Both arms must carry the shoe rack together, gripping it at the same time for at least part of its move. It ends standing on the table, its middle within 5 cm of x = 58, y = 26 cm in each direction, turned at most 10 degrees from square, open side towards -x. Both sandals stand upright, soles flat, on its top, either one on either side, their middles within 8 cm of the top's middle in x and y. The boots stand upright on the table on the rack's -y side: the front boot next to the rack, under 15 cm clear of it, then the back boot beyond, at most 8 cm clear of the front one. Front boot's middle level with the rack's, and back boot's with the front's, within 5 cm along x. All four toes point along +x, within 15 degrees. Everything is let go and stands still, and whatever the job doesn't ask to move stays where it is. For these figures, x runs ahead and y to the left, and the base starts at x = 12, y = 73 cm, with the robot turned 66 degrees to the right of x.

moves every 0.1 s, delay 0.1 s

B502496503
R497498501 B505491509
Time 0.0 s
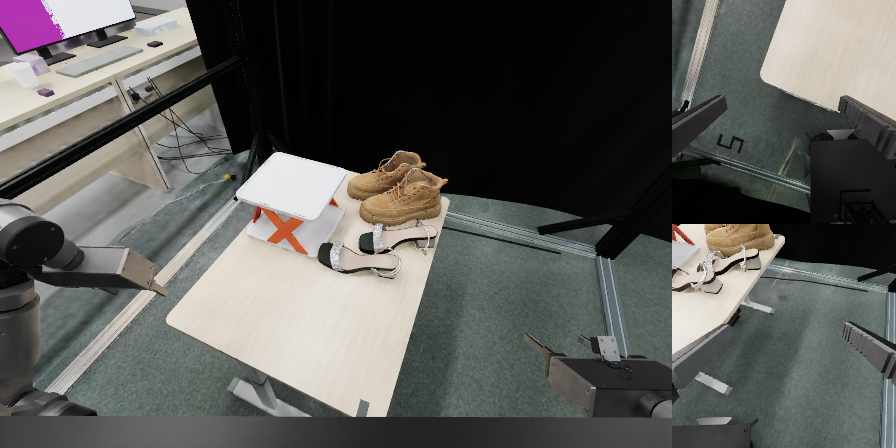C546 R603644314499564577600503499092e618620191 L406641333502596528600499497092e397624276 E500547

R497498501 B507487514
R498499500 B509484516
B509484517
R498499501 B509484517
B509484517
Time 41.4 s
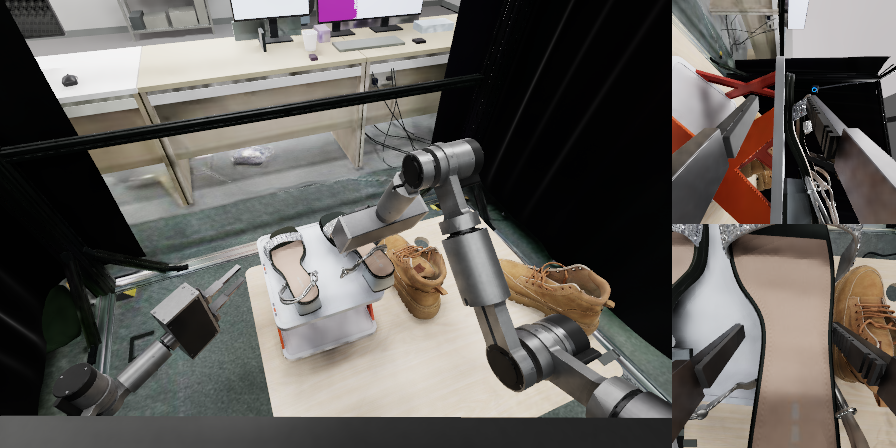C547 R509641366484593534592501540070e559606290 L447652357554501584500400501040e405636222 E500547

R493524503
R501522500
R500514500e497507492
R500507500e496504494
hold
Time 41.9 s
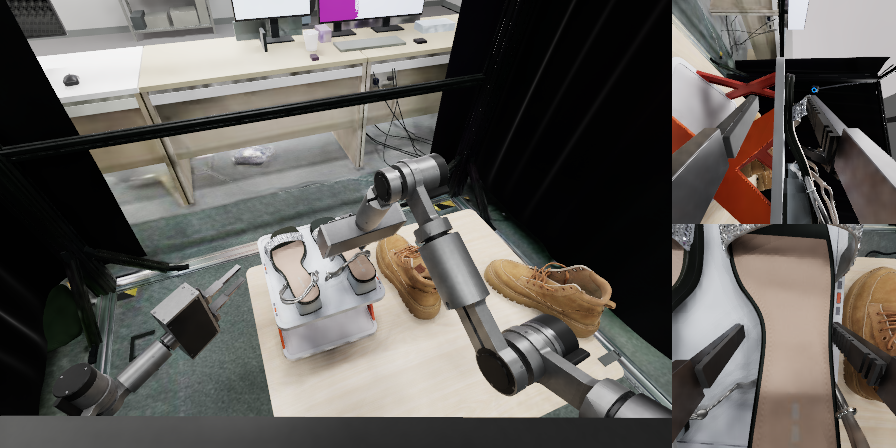C547 R507649367485593535592501539070e556605288 L447652357554501584500400501040e405636222 E500547

hold
hold
R500500499500500500523
R500500499500500500523
R500500500500500500518
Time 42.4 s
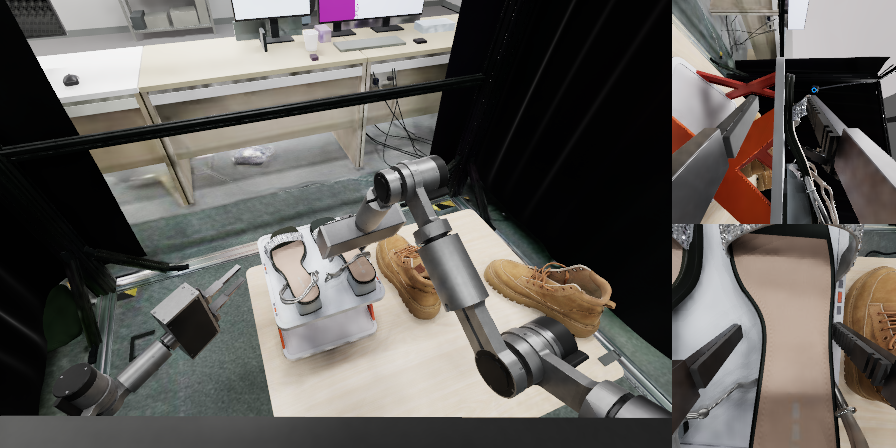C547 R507649367485592535592501539087e556605288 L447652356554501584500400501040e405636222 E500547

R500500500500500500505
hold
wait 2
R504479492
R508458484
R518455485501499500500
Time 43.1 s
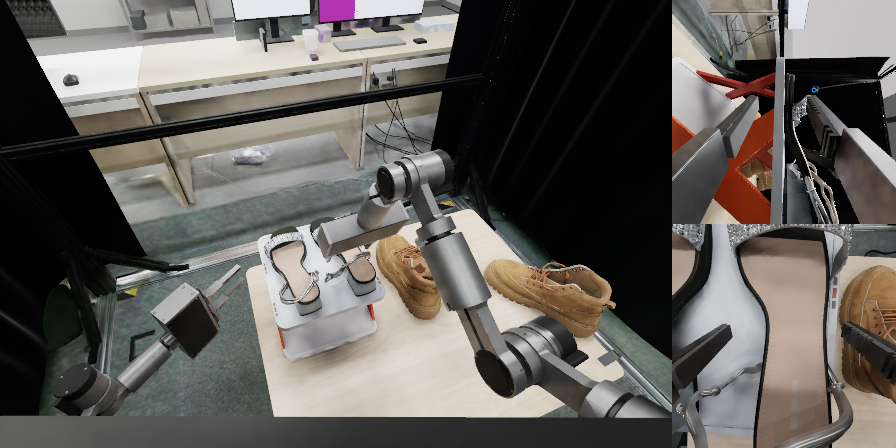C547 R509640363484593534592501539091e557605289 L447652356554501584500400501040e405636222 E500547

R527459486
R543471491500497501494
R555482495500495501494
R561495496500497500493e530514503
R561503495501497500494e531517499
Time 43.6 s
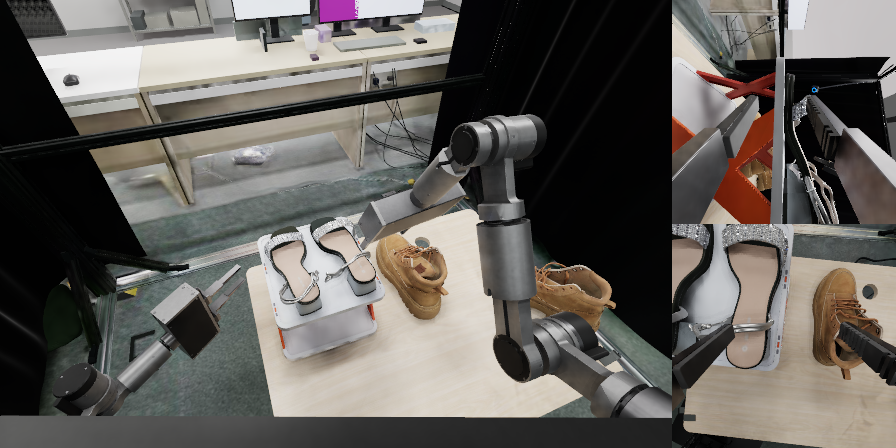C547 R532626359481592534589501546085e567607292 L447652357554501584500400501040e405636222 E500547

R561508495501497500493
R560512496500497500495
R560514496500497500494
R560514495500497500495
R560514495500497500493
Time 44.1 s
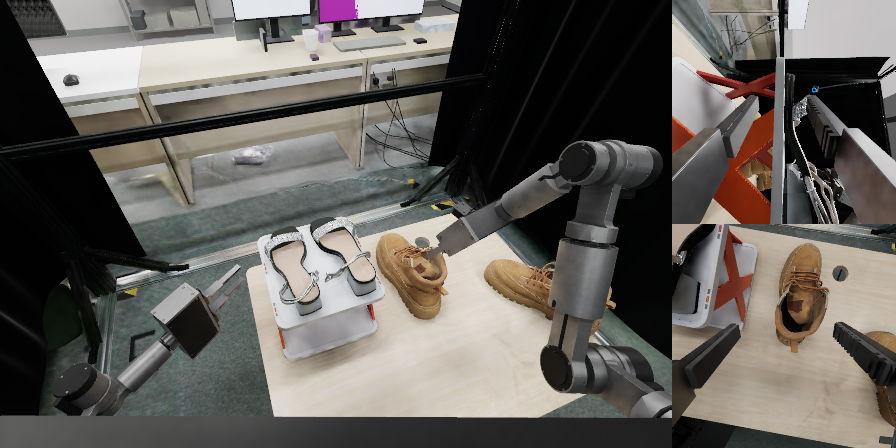C547 R564632356478592534585501552076e587615289 L447652357554501584500400501040e405636222 E500547

R561514495500497500494
R561515495500496500493
R560514495500496501494
R561514495500497501493
R560513495501497500495
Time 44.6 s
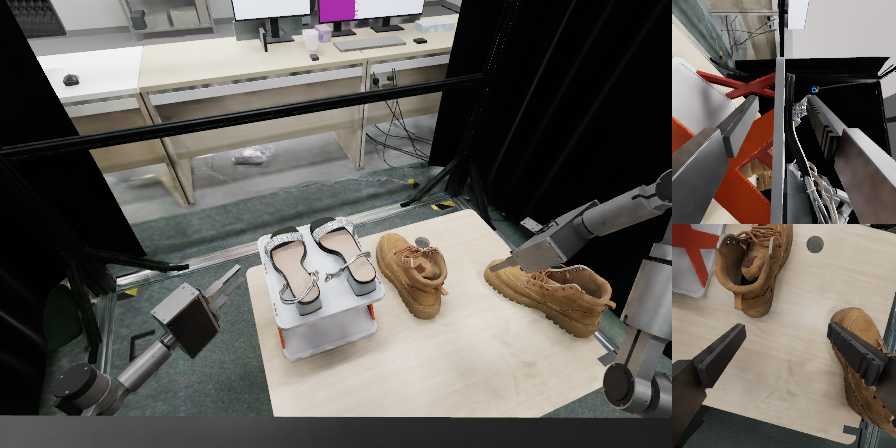C547 R597639353474591532581502559065e608619283 L447652357554501584500400501040e405636222 E500547

R560513494501497500493
R560514494500497500494
R560514495500497500493
R560513495500497500495
R549521499500497500494
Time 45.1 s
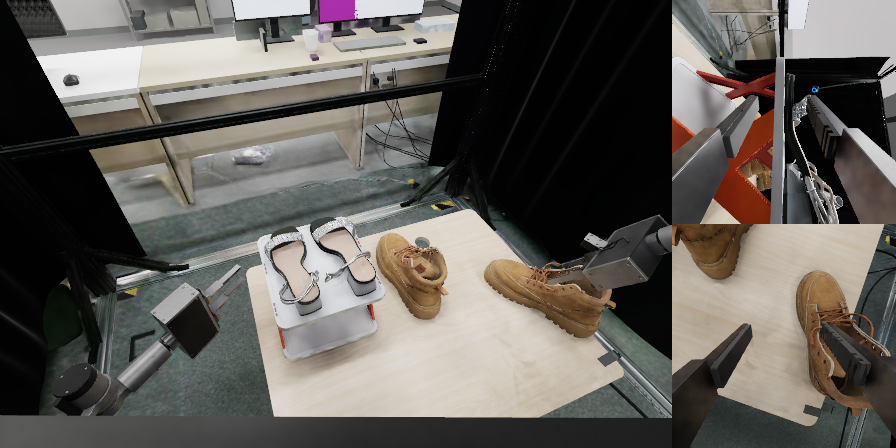C547 R629647351472591531576501565056e625617276 L447652357554501584500400501040e405636222 E500547

R537529503500498500500
R519518502
R505504500
hold
hold
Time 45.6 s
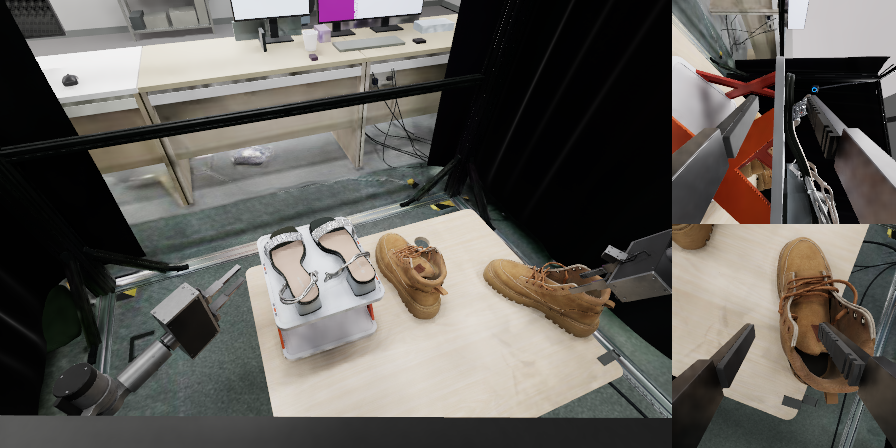C547 R638655351471591531575501566053e631616273 L447652357554501584500400501040e405636222 E500547

R499511507
R497523514501502500500
R495525512
R493524508
R493522508
R493522508
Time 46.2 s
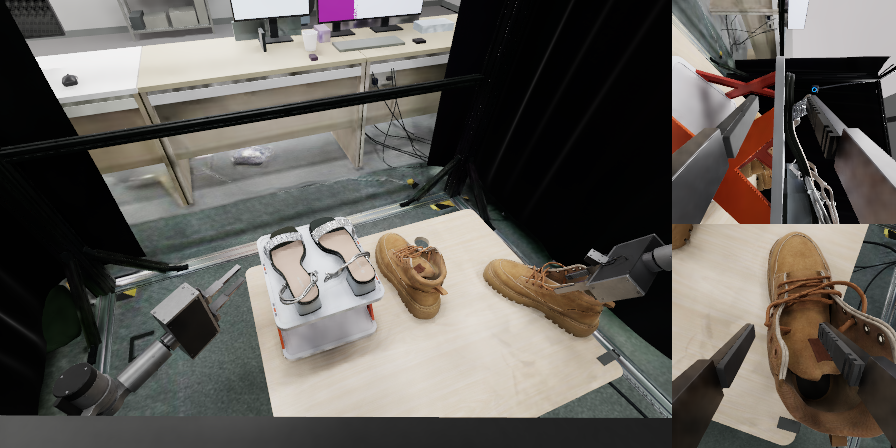C547 R636666357472590533577500564053e628618273 L447652357554501584500400501040e405636222 E500547

R493522507
R493523507
R496513504499500500460
R498503501499500500460
R500500501500500500460
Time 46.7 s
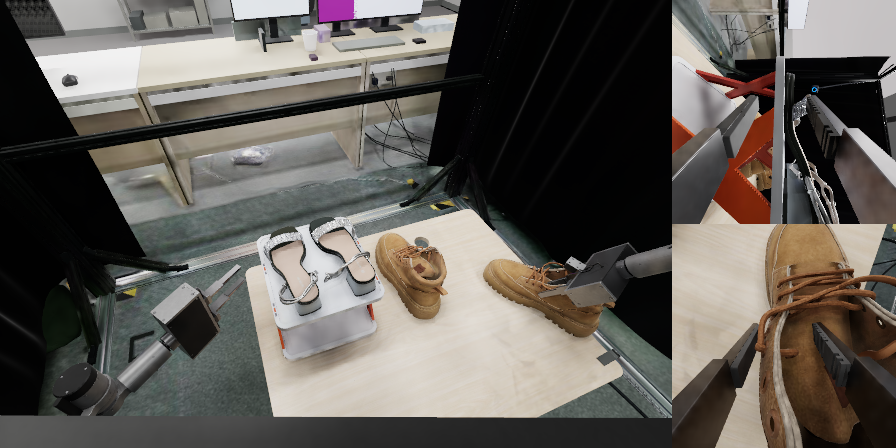C547 R633675360471591531576502565029e625619274 L447652357554501584500400501040e405636222 E500547

R501500500501500500471
R500500500500500500482
R500500500500499500482
R500500500500500500482
hold
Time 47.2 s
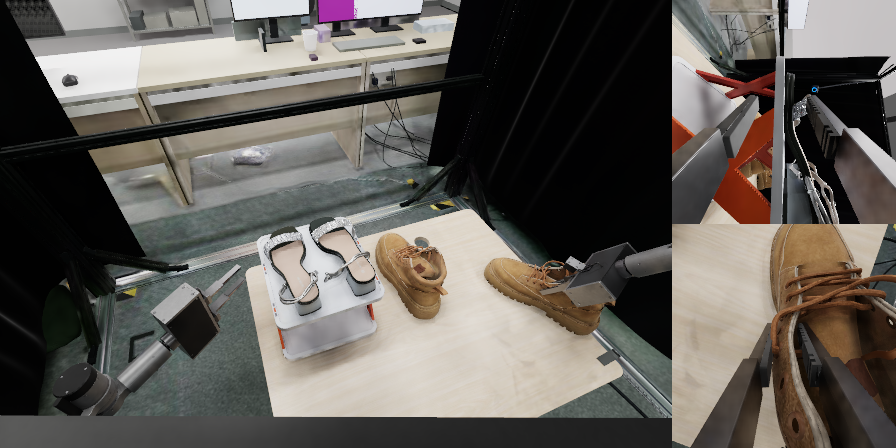C547 R633675360472591532576502564018e624619275 L447652357554501584500400501040e405636222 E500547

hold
R493481504500502500490
R485462509500503500490
R468471519501507500490
R455486526501511500490
R449495528500511501490
R449498529500511501490
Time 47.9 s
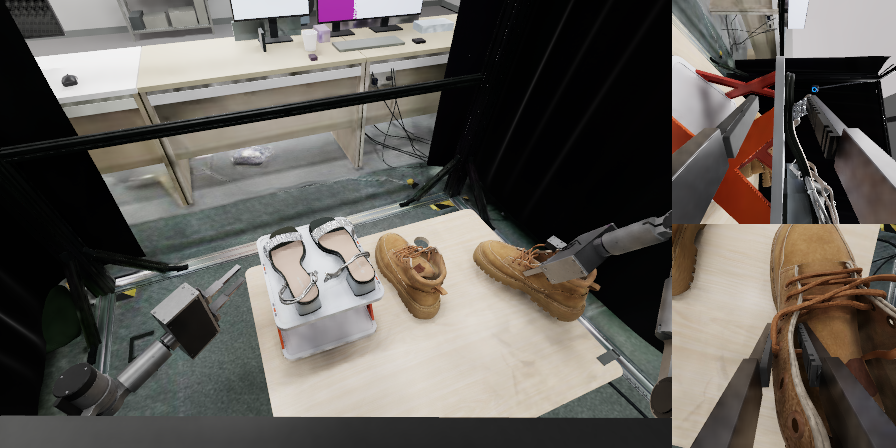C547 R616664370477591535586502552018e614619281 L447652357554501584500400501040e405636222 E500547

R448499529500511500490
R449498529500511500490
R449498529501511500490
R448498529501510500490
R455507525500509500490
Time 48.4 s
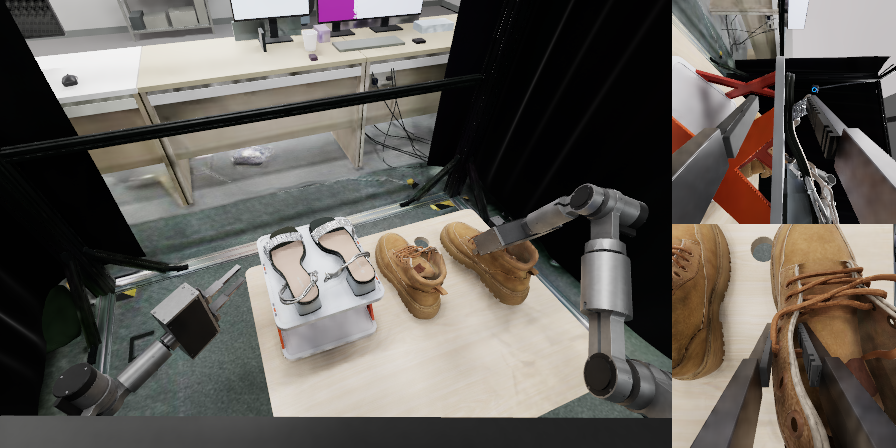C547 R589664385486591539595501532019e596617288 L447652357554501584500400501040e405636222 E500547

R463516521500509500490
R480520511500505500490
R495520503
R500515500
R500510500
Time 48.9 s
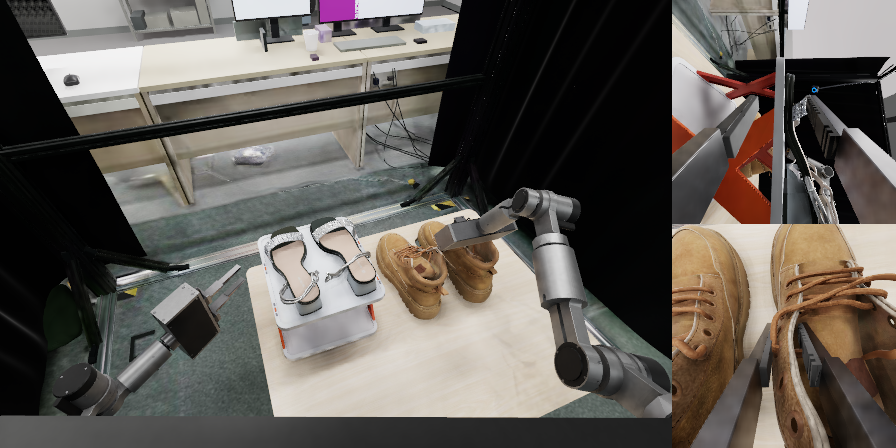C547 R579674390489591540597501525019e588615290 L447652357554501584500400501040e405636222 E500547

R500505500
hold
hold
hold
R500499501500500500534
R500499501500500500534
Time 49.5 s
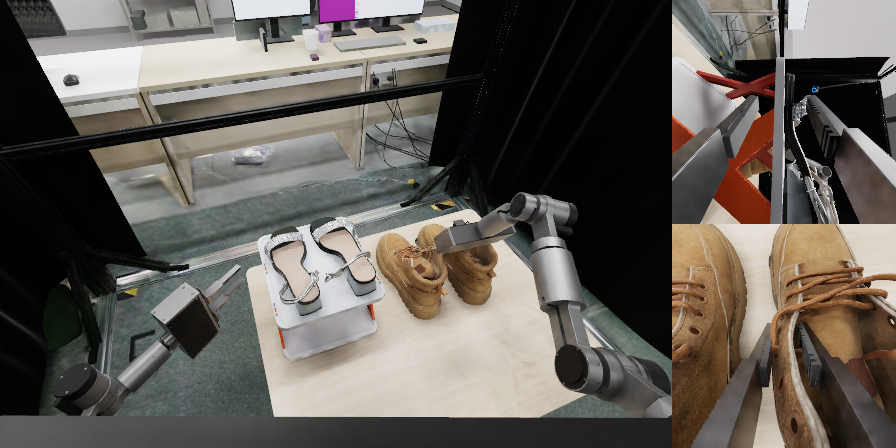C547 R578674391489591540597501525025e588615290 L447652357554501584500400501040e405636222 E500547

R500500500500501500527
R500500500500501500514
R502480491
R505460481
R506456479
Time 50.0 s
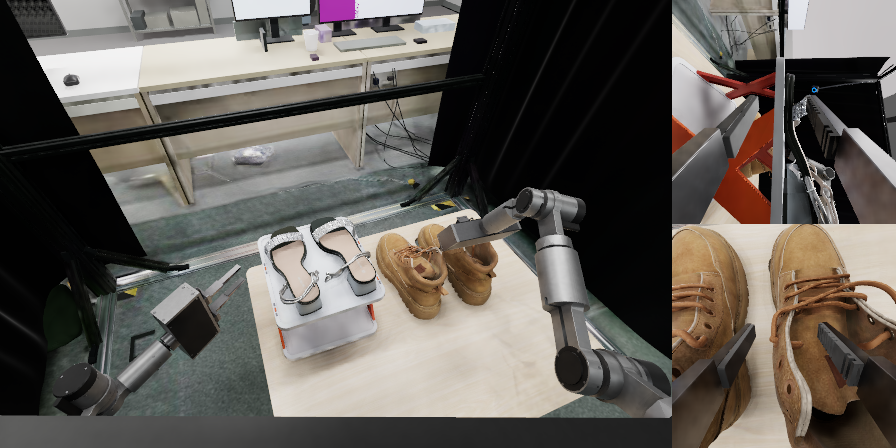C547 R580665387489590541597501525052e589616289 L447652357554501584500400501040e405636222 E500547

R507456479
R522464475
R537471473
R546479472
R549482472
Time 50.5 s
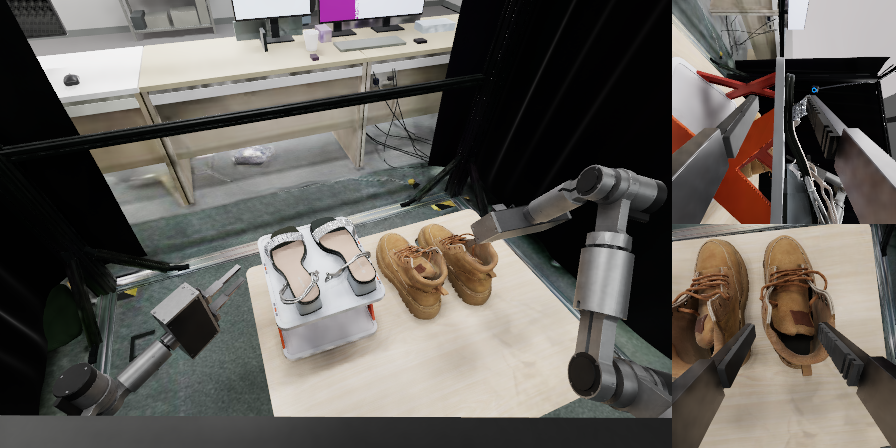C547 R594647374489591541597501525052e594617287 L447652357554501584500400501040e405636222 E500547

R528490484
R507498496
hold
hold
hold
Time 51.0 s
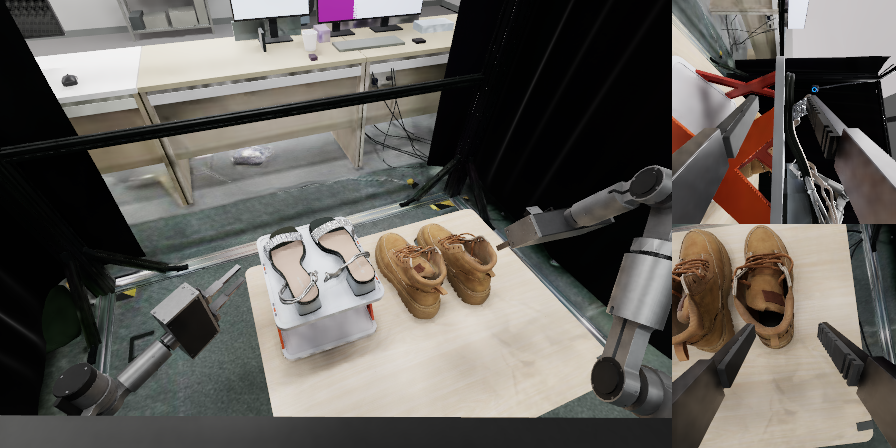C547 R602644370489591541597501524052e601618286 L447652357554501584500400501040e405636222 E500547

hold
hold
hold
hold
hold
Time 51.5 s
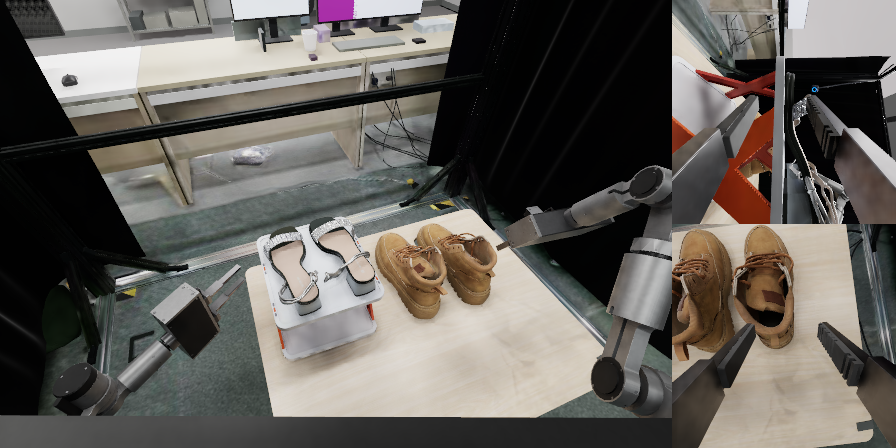C547 R602644370489591541597501524052e601618286 L447652357554501584500400501040e405636222 E500547

hold
hold
hold
hold
hold
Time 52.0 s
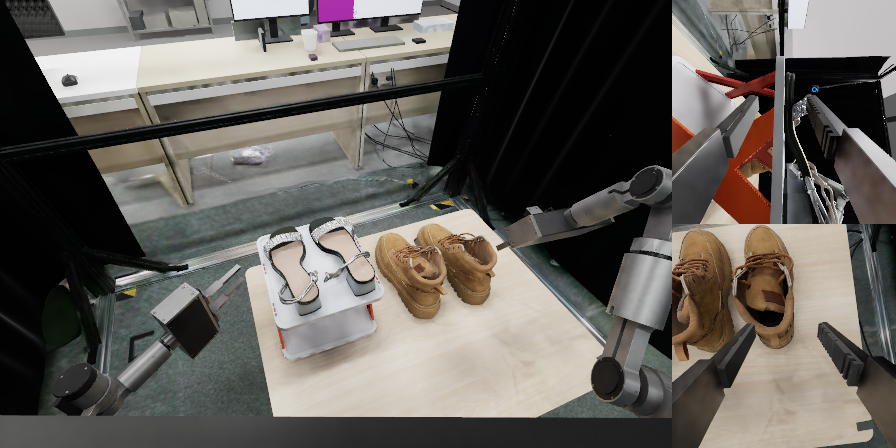C547 R602644370489591541597501524052e601618286 L447652357554501584500400501040e405636222 E500547

done
